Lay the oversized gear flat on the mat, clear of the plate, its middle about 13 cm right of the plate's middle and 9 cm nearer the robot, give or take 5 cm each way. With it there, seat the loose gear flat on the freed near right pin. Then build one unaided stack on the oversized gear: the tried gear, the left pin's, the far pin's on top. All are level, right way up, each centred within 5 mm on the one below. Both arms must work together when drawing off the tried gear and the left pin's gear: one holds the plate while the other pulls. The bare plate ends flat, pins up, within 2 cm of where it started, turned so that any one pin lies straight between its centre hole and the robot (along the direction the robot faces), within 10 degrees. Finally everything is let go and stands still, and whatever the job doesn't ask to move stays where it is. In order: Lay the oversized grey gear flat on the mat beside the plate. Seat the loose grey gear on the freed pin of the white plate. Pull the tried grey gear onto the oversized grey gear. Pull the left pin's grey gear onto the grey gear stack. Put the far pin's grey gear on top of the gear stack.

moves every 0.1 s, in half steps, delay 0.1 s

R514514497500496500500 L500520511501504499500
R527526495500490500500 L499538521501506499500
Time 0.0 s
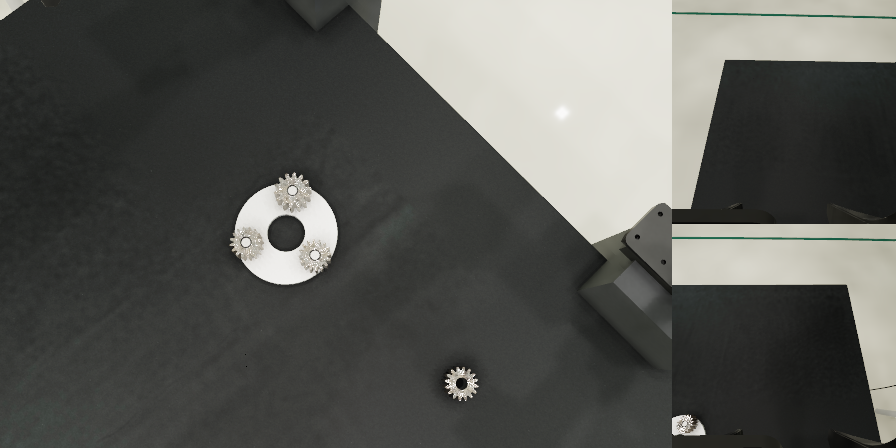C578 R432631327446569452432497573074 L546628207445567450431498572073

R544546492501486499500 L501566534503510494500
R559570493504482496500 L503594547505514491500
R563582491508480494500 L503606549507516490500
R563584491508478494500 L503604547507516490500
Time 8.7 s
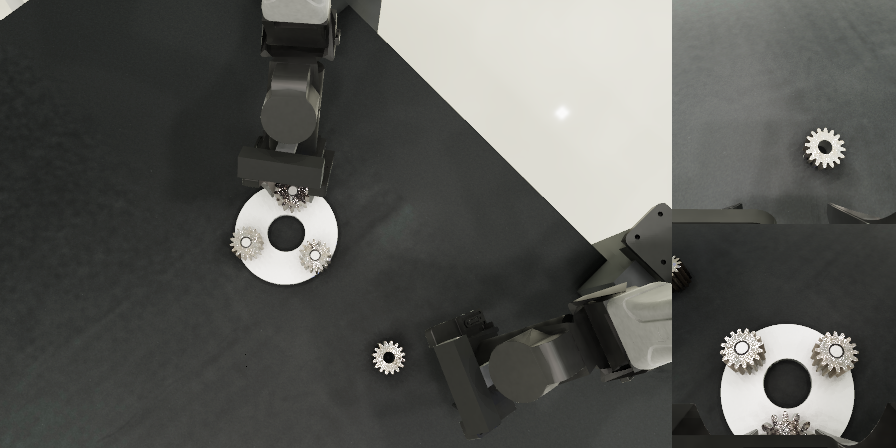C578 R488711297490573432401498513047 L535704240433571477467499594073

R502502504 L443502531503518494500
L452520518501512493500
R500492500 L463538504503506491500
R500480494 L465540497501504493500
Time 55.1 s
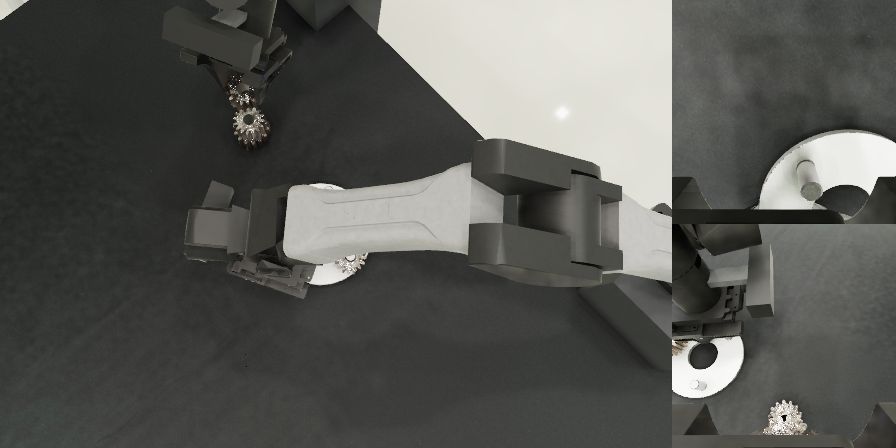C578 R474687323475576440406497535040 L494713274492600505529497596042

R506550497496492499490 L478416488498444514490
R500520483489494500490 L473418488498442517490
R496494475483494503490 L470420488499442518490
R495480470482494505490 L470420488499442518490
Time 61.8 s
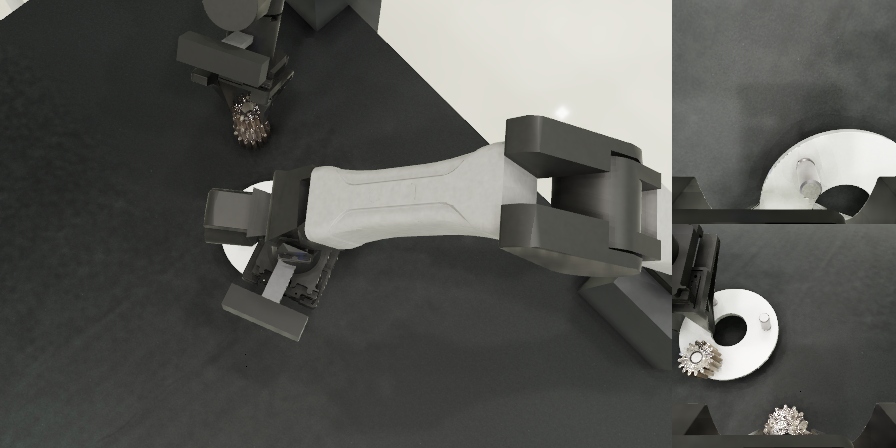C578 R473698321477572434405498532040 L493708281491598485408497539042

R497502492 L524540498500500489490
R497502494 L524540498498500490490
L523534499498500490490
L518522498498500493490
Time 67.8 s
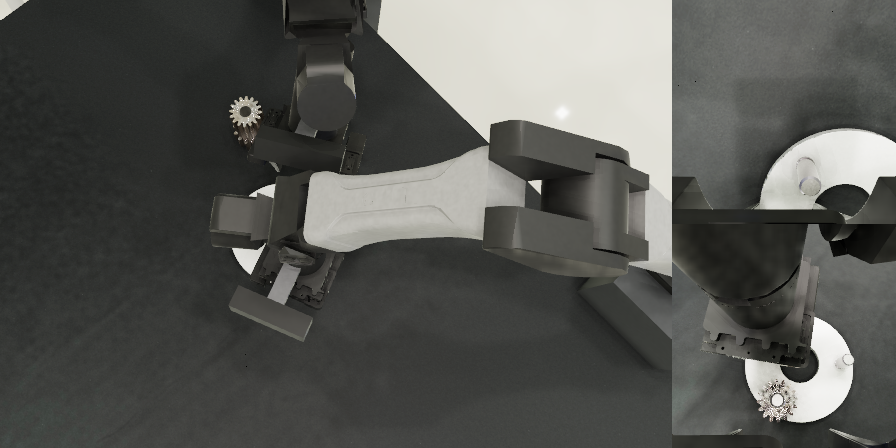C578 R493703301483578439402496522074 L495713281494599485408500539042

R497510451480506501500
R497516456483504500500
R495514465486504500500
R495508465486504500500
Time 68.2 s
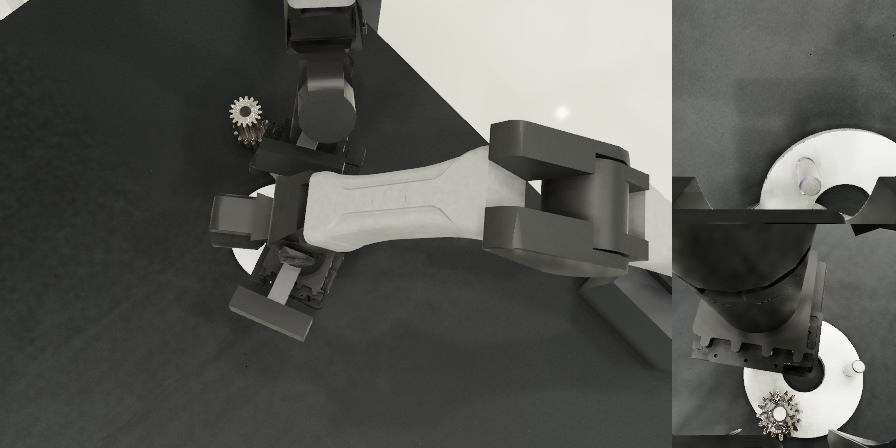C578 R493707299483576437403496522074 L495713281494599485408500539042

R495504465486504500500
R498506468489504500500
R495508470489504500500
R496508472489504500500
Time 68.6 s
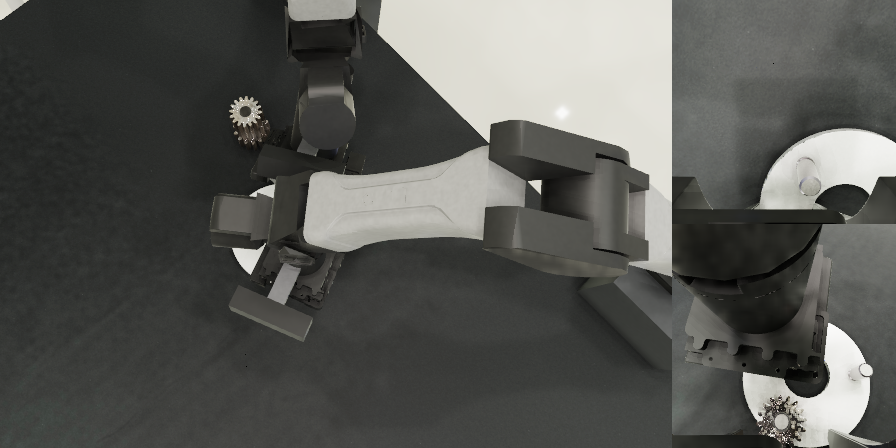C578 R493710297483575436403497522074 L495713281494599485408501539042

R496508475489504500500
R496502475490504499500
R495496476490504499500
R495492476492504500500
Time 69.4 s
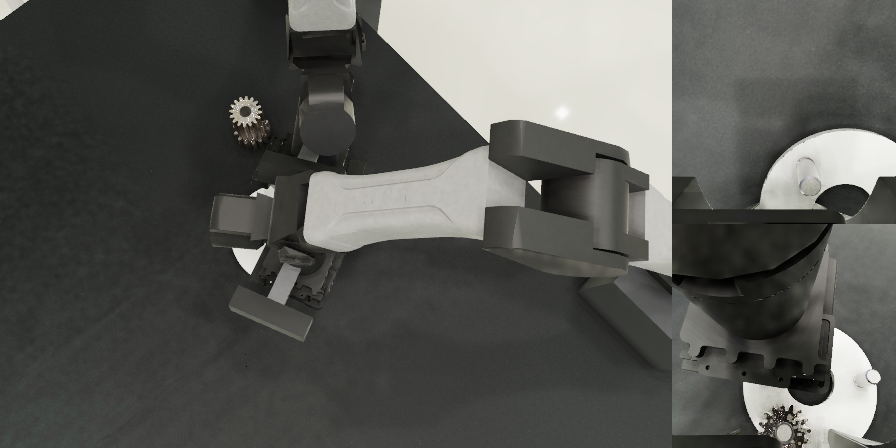C578 R494711295483574435403497522074 L495713281494599485408501539042

R495498490
R497498494
R498498496
hold
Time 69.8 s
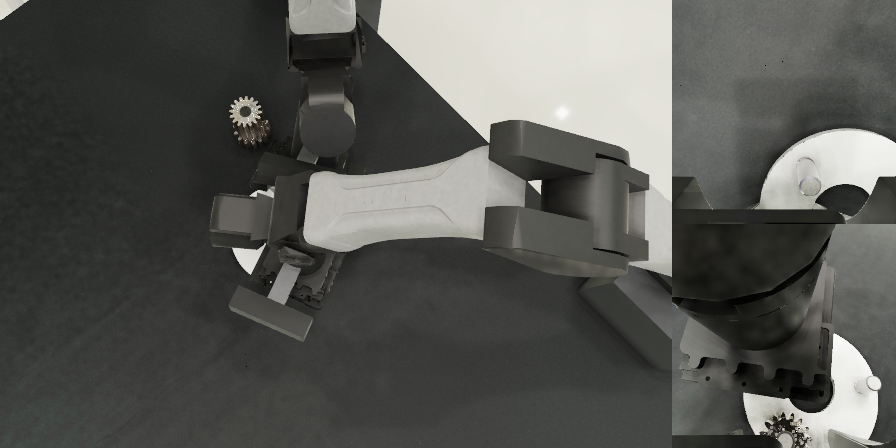C578 R493711293482572433403498524074 L495713281494599485408501539042

hold
hold
R500502503500498500460 L500502500
R500502503500498500460
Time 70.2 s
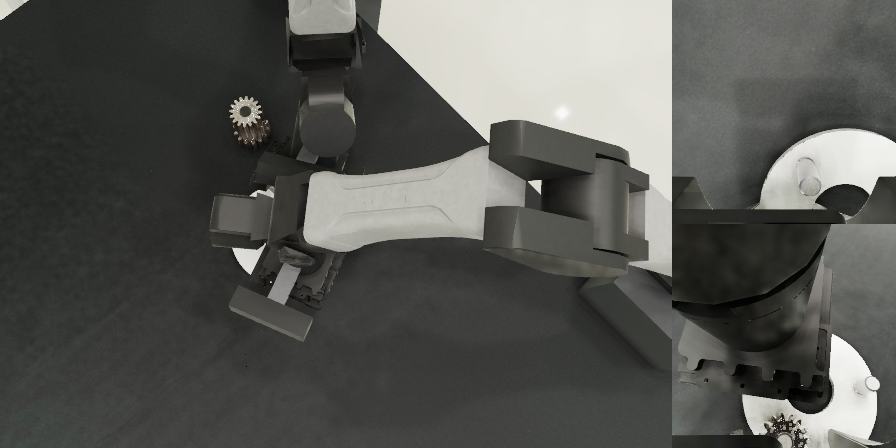C578 R493711293482572433403498524067 L495713281494599485408501539042

R498486496500498500467
R495472490501500501486
R494448492501500501487
R496422493501500501487
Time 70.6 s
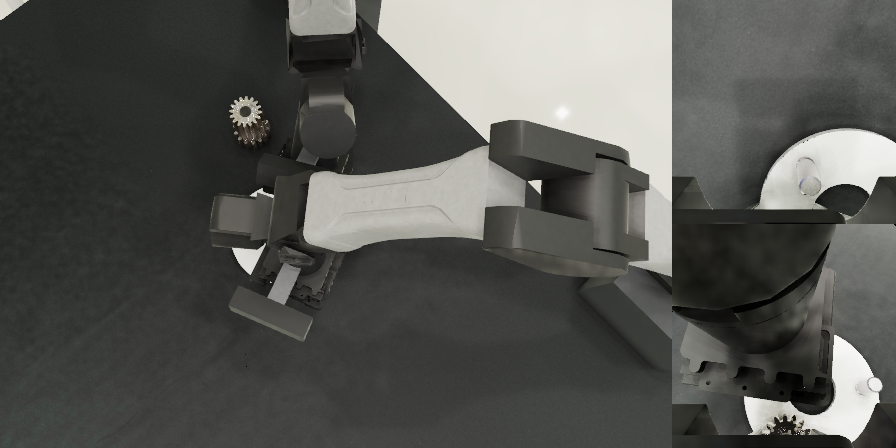C578 R493710293482573434403498524040 L495713281494599485408501538042

R496398502
R499388510
R501390520
R504398528
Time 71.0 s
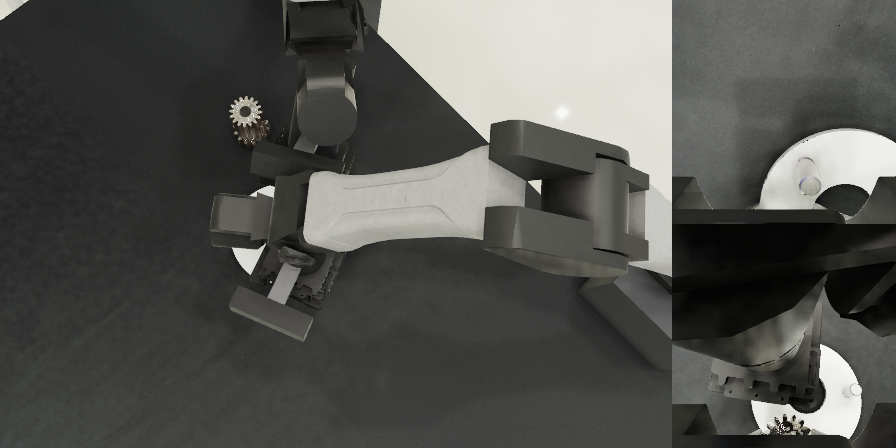C578 R493698293482572433403498524040 L495713281494599485408501538042

R505402535
R505402538
R490418551 L499502501501500501527
R472434562501504499490 L499502501501500501527
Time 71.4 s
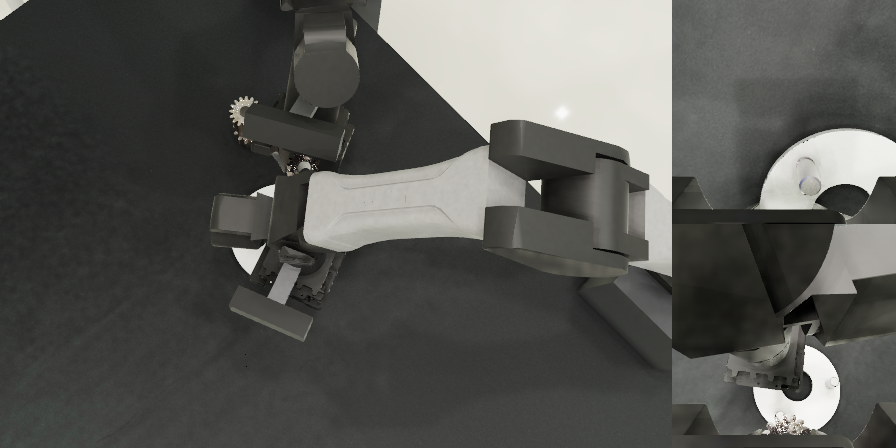C578 R493685298481573434403498525040 L495713281495599484408501538044

R472458556 L497502503501500501520
R462482569507502498490 L486502509504498507500
R463502583511498500490 L485502507504498507500
R465506583511496500490 L485502507504498507500
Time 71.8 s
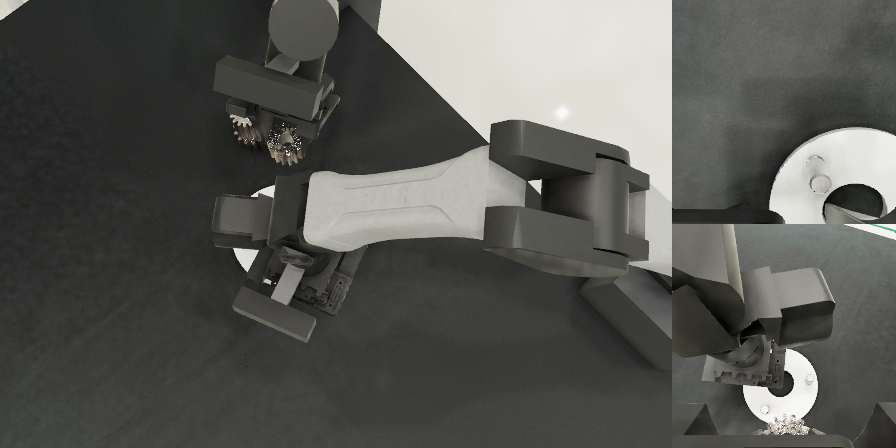C578 R487676304478571433405499530040 L497713280498599483408505539068

R464498582510496498490 L482488508505498510500
R465492574506494497490 L479474508505498510500
R472492567504494498490 L479468508506498511500
R476508566504492498490 L476442508505500513500
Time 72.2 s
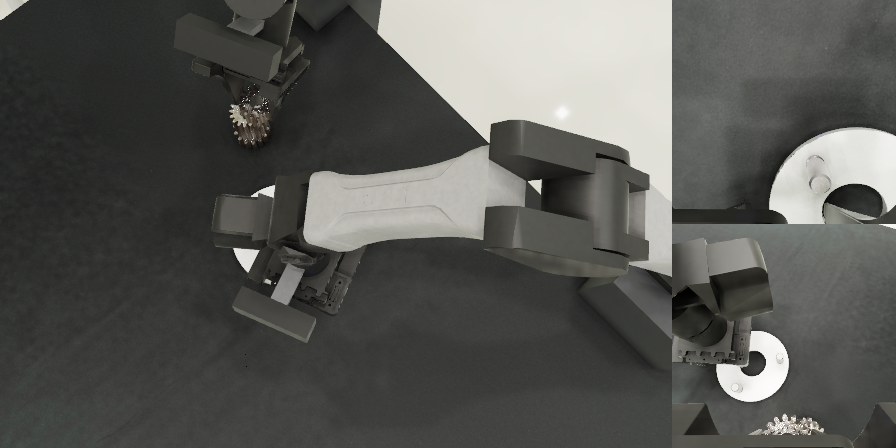C578 R478676315474574437407498536040 L497713280498599483408505539068

R482526563506490497490 L475414509505500513500
R493546548507488496490 L479390505505502513506
R504558531506488497490 L484368499503504514506
R516554509499484499490 L495372485500518517500
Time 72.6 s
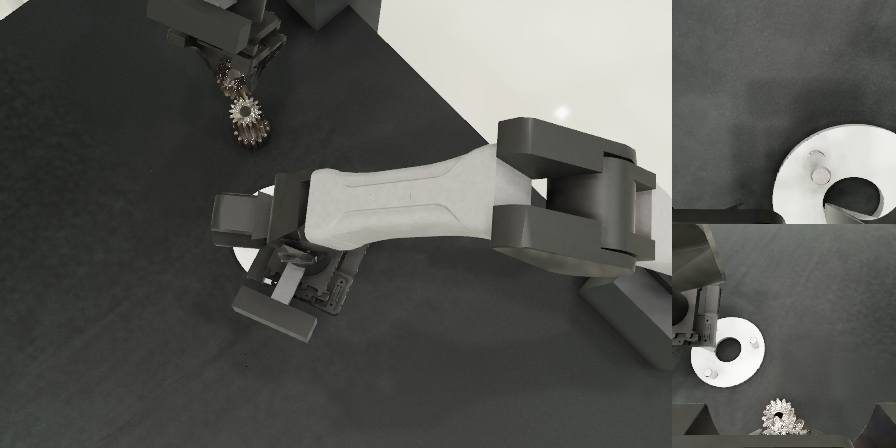C578 R472680325473576441408497538040 L498709280498599483408505539071

R513548495493486499490 L511390471498532517500
R508524486489488500490 L531414455495542514500
R505502477486490503490 L530436443492546514500
R502488474485490505490 L521440437491548519500
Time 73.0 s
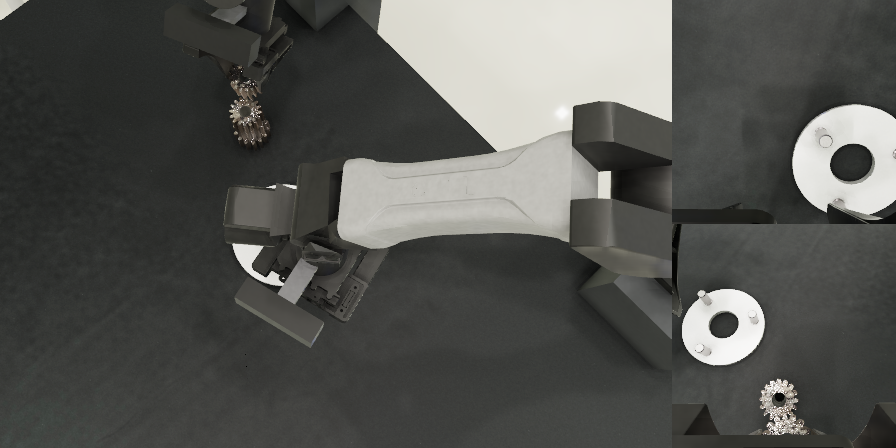C578 R474689328476580444407497536040 L504697277494598483415503552073

R502488480486490503490 L510438440489548523500
R505494489490492502490 L490440455492536526500
R508496491493492502490 L482440461492532526500
R507496496494492500490 L479446464492530526500
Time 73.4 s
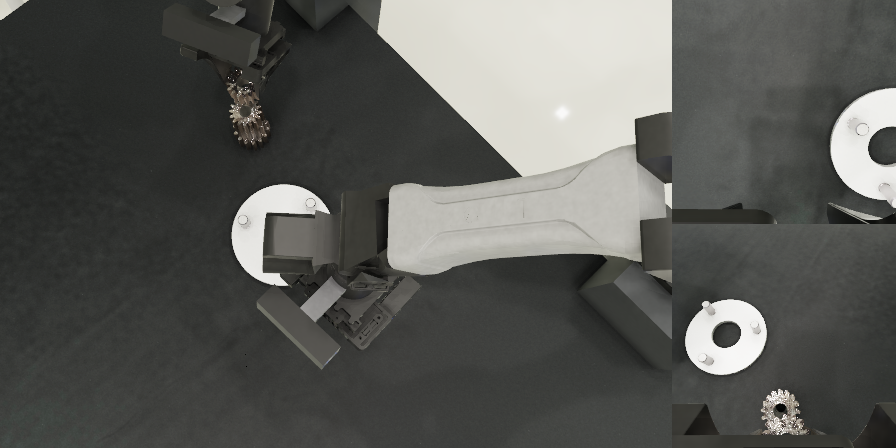C578 R473688326476577441406497535040 L512694269490598483427504569073

R504496496494494500490 L491450463492528523500
R504494496 L489450465493524521500
R501492496 L481452474495516520500
R500494497 L475454477496514521500
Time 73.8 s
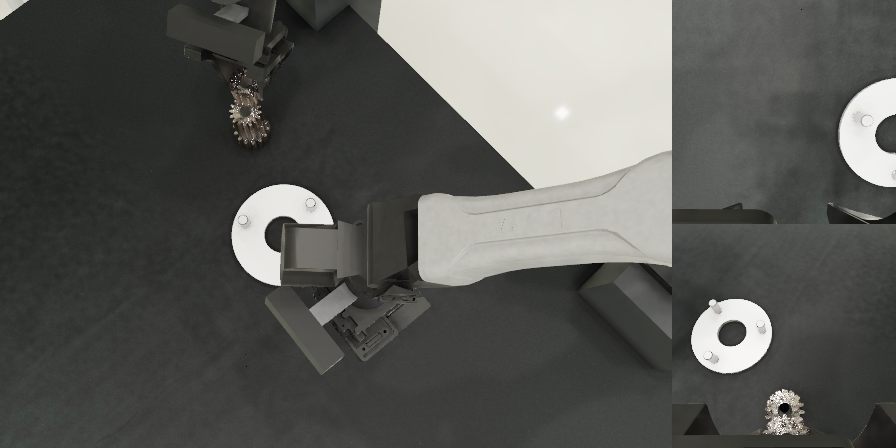C578 R474688325478576439405498532040 L515692266485597483437504578073

L478458479498512520500
L487458479496512518500
L485456478496512518500
L484454479496512518500
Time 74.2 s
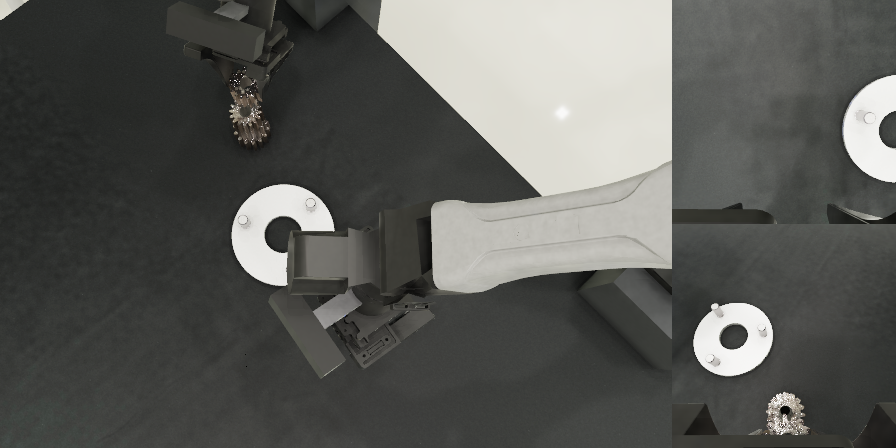C578 R474687325478575438405498532040 L516691263482597483442504582073

L480456484499510518500
L477460486499506518500
L476462491500502517500
L476464494500500517500
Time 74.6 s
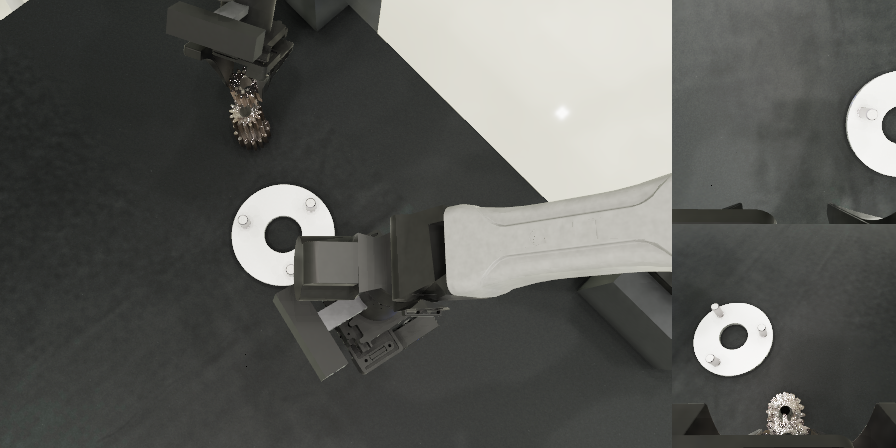C578 R474687325478575438405498532040 L517690262480596482446504584073

L476464494500500517500
L476464494502500516500
L477468495500500514500
L483478498502500510500
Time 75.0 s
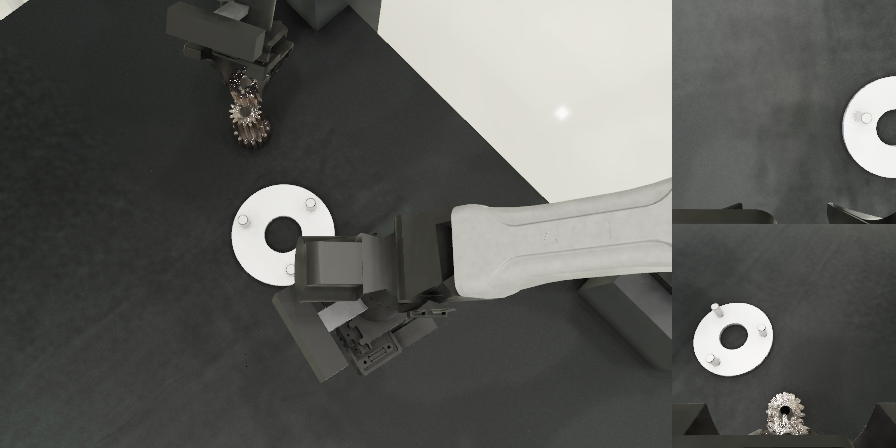C578 R474687325478575438405498532040 L515687261476595482446503584073

L492492503
L497498503
hold
hold
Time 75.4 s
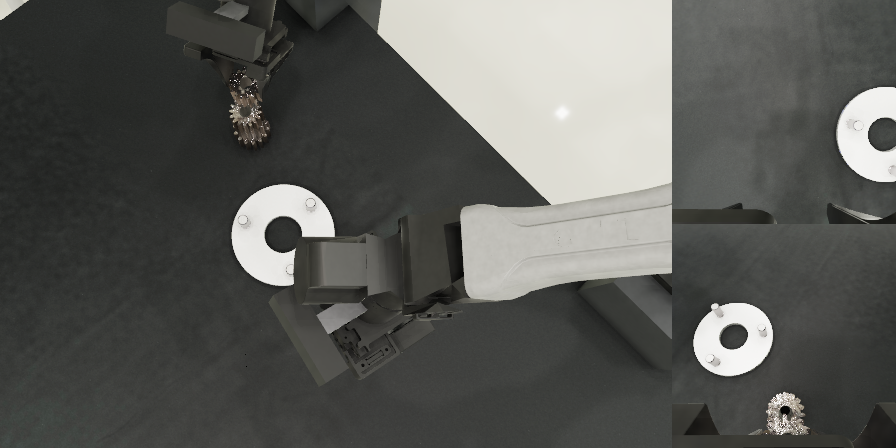C578 R474687325478575438405498532040 L514685261473595482446501584073

R497506492499502501490
R494510483496502502490
R492512482
R491514480496500502490
R492512479494500503490
R492512479493500502490
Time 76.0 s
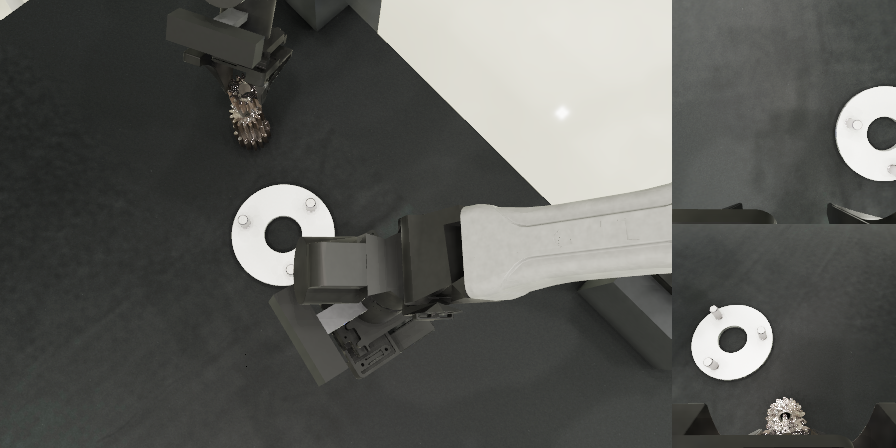C578 R474689323478574437405498532040 L514685261473595482446500584073

R494510480493502502490
R494512486
R495514487
R495512490
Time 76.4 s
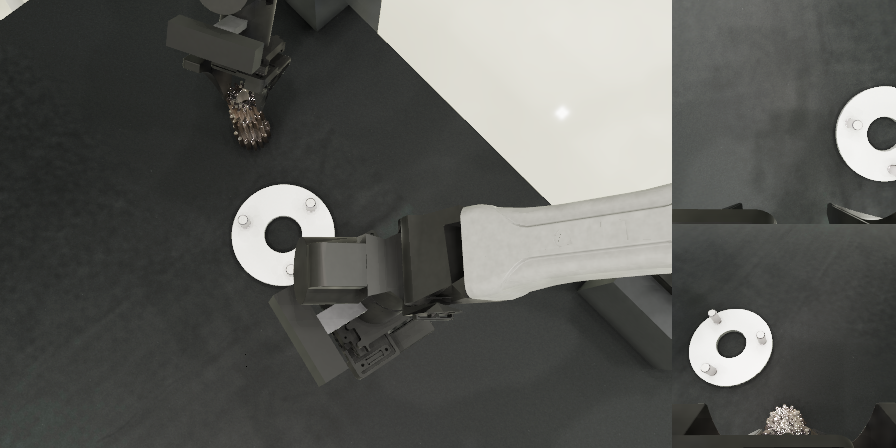C578 R473690321477573435405498532040 L514685261473595482446500584073

R496508493
R497504494
R497502494
R498504496
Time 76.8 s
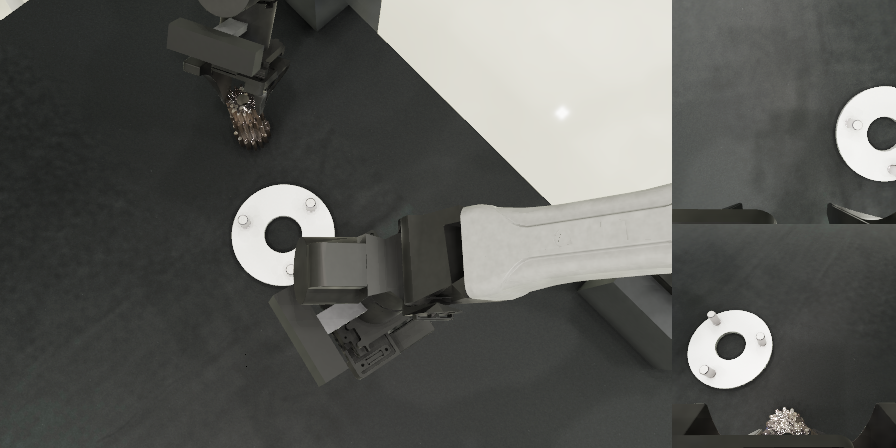C578 R473691321477572435405498532040 L514685261473595482446500584073

R499506499
R499504499
hold
hold
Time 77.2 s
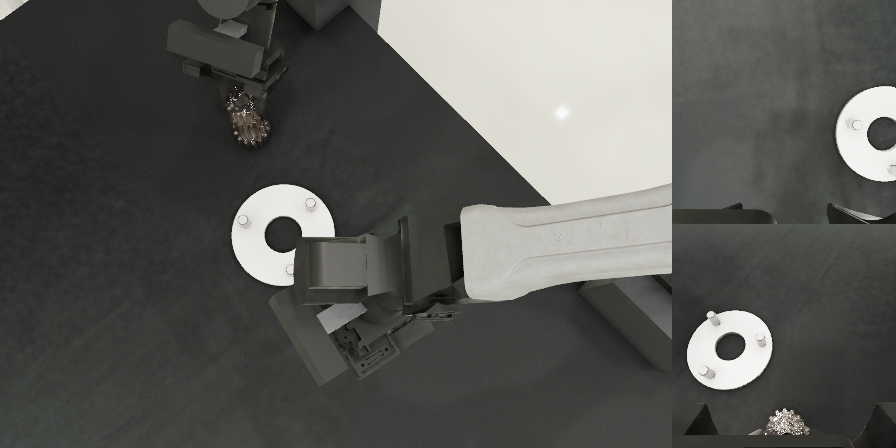C578 R473692320477572435405498532040 L514685261473595482446500584073

hold
R500502500500500500534
R500502500501500501534
R501502501503500500527
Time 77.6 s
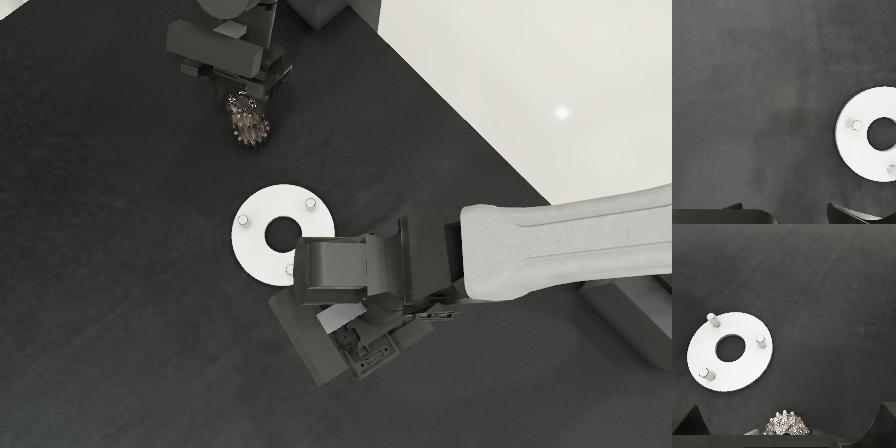C578 R473691320476571434405499532057 L514685261473595482446500584073

R502508507506500500505
R502508510507500498500
R502508510
R502506507
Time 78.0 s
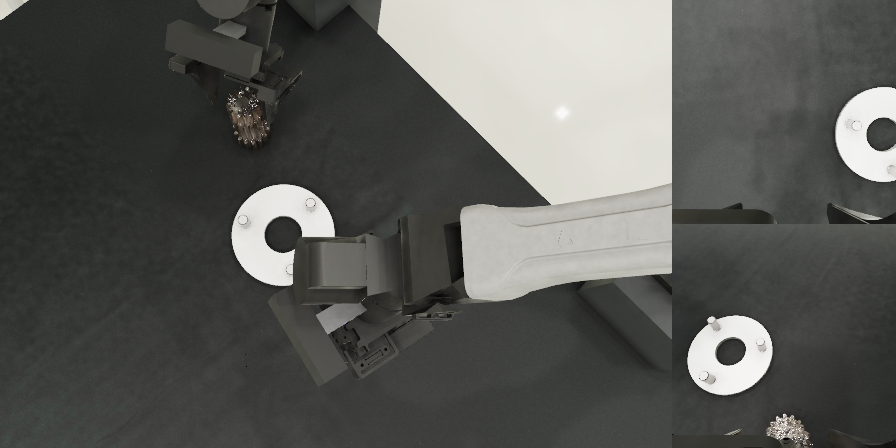C578 R473691319476571433405499532074 L514685261473595482446500584073

R502506507
R502504507
R500502503
R500478500
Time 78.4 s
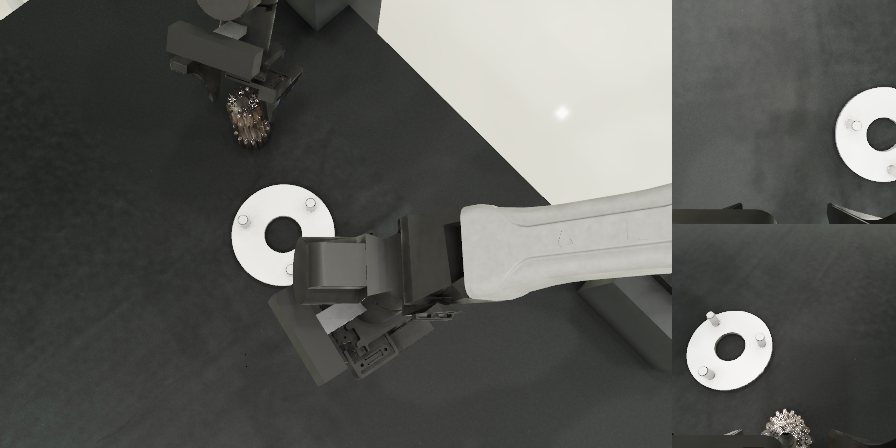C578 R473692320477572435405499532074 L514685261473595482446500584073

R497456497
R496420493
R494396492494500503500
R474404516
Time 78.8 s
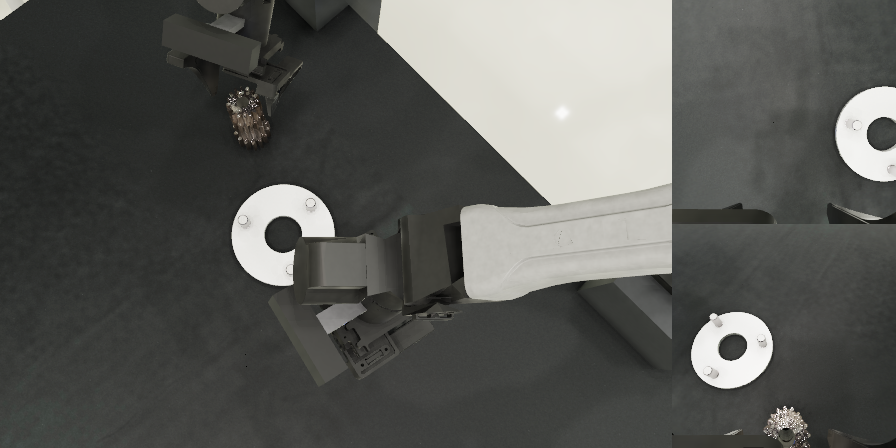C578 R473685320477572435405499532074 L514685261473595482446500584073

R452428548
R445468569508498497500
R461490565510490495500
R483496544506484497500
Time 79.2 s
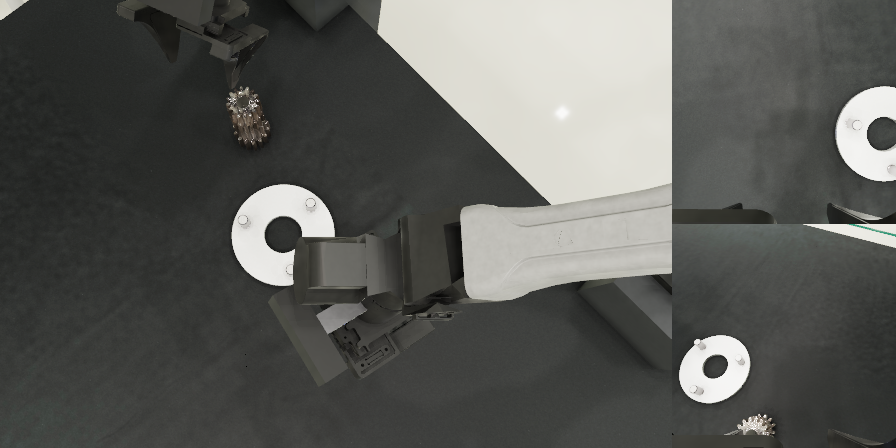C578 R462674325470571436408497540074 L514685261473595482446500584073

R489488526500482497500
R486478512494482500500
R490474502492484503500
R491476497490486505500
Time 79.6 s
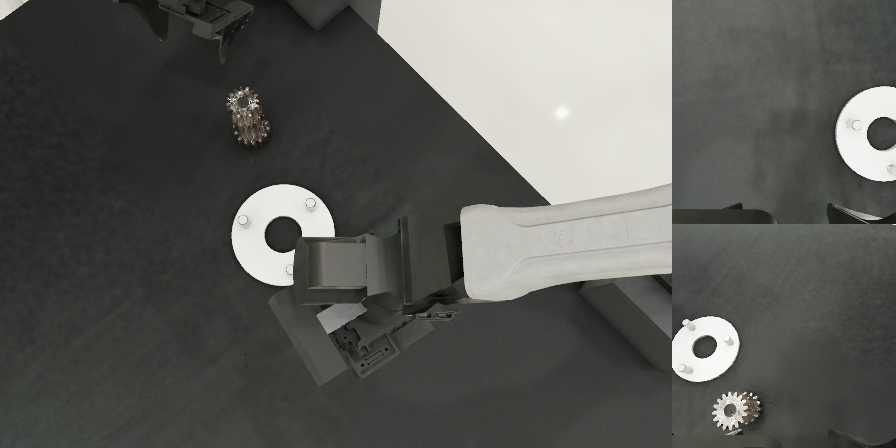C578 R459675332474575439407499538074 L514685261473595482446500584073

R491478497493486504500
R487478499493490504500
R484476499492490506500
R486478498490490505500
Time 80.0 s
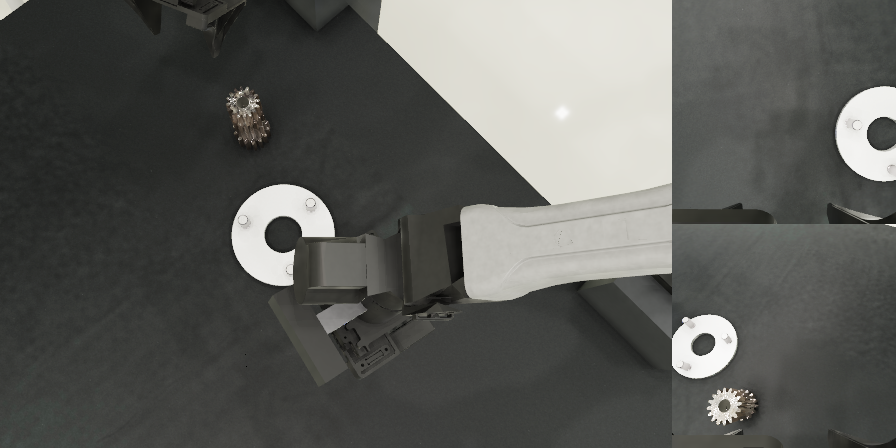C578 R458674334476575438407499536074 L514685261473595482446500584073

R486480500493492504500
R493480496493492504500
R497480492493492504500
R498482490493492504500
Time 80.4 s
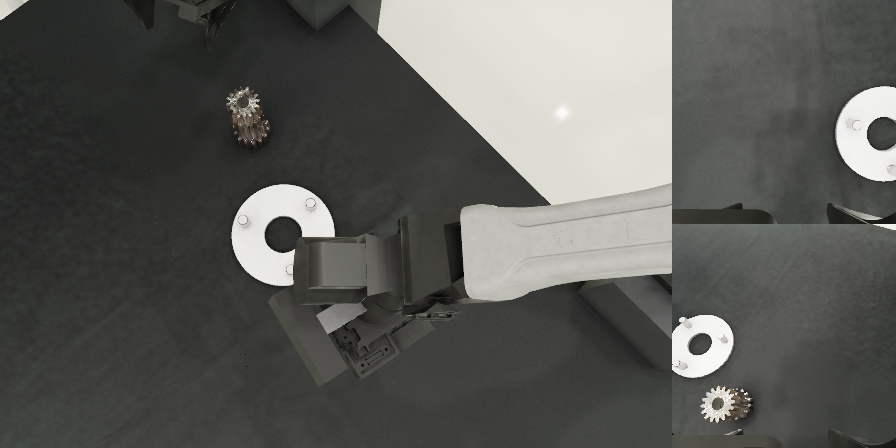C578 R456674335476574438407499535074 L514685261473595482446500584073

R497482489493492504500
R495482490493492504500
R495482490492494503500
R495484490494496503500
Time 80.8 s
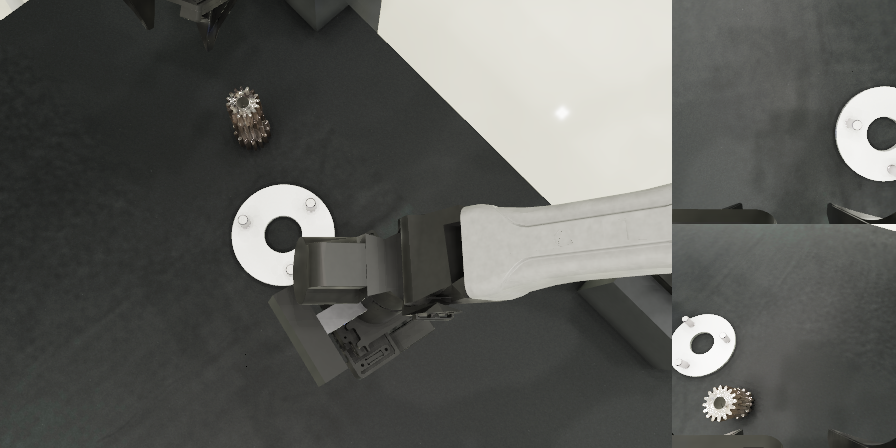C578 R456674335477574437406499534074 L514685261473595482446500584073

R498488493494496503500
R498492496
R500496497
hold
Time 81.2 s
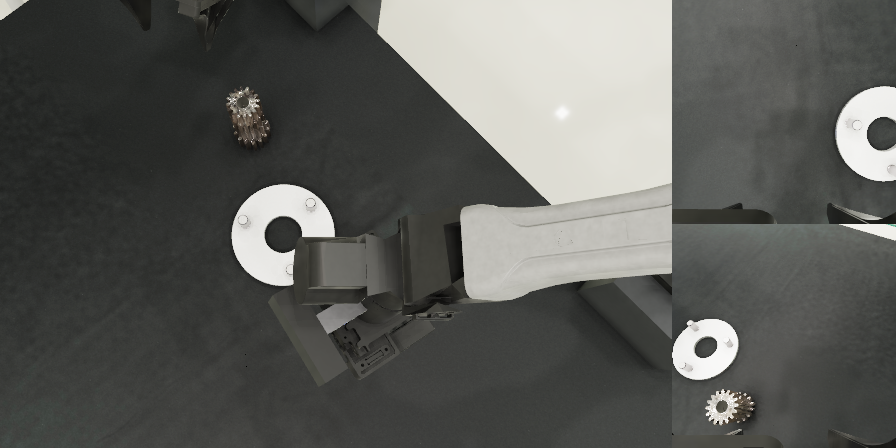C578 R456672334477572435405499532074 L514685261473595482446500584073

hold
hold
hold
hold
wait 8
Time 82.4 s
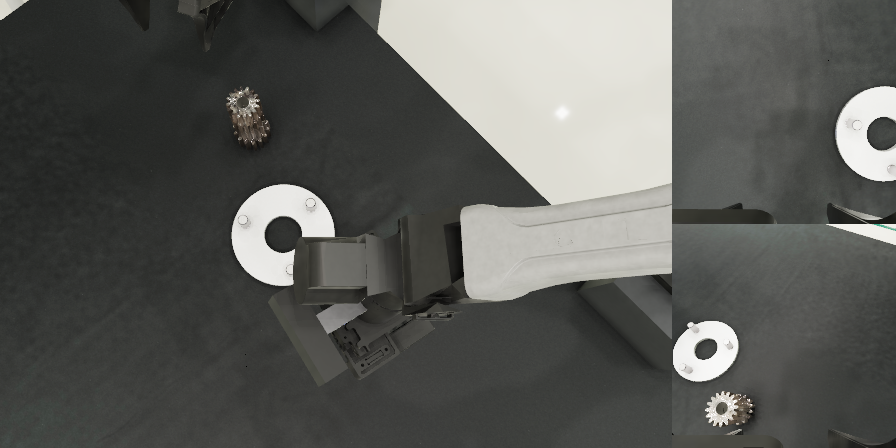C578 R456671334477572434405499532074 L514685261473595482446500584073

done
